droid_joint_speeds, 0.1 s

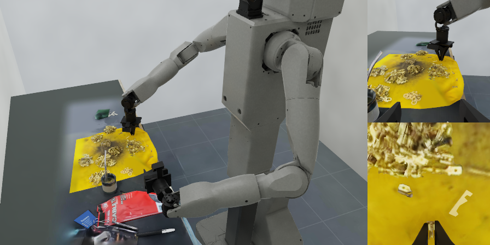R joints -13 -57 37 84 11 -44 61, 478 -444 12, -1 1 -100, 84 -54 -2, 6. L joints 20 35 -38 -77 41 -13 69, 547 70 189, -1 -100 0, -100 1 1, 53. Torso joints -43. Base. Camera 861 1073 1138, -34 -75 -57, -91 42 0

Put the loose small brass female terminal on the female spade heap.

[-0.23, -0.15, 0.02, 0.06, 0.06, 0.03, 0.34, 1.00, 0.00, 0.00, 0.00, 0.00, 0.00, 0.00, 0.00, 0.42, 0.000, 0.000, 0.000, 0.00]
